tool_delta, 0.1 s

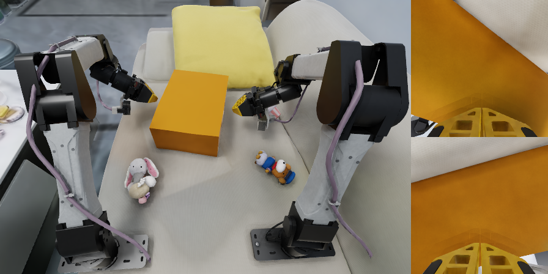R 109 465 444, -85 52 3, -20 -26 -94, 0. L -171 464 491, 80 60 -2, -29 41 86, 0. Camera 559, 1 82 58, 100 -1 0

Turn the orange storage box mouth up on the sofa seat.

R498498515500500499500 L499499512499500501500
